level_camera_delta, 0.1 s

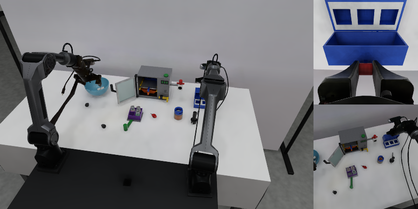R 286 778 1060, 7 89 45, -99 0 15, 20. L -359 734 1038, 11 89 45, -99 4 16, 86. Camera 888, 0 65 76, 100 0 0

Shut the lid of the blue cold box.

R502504504503500500496 L500500500500500500501
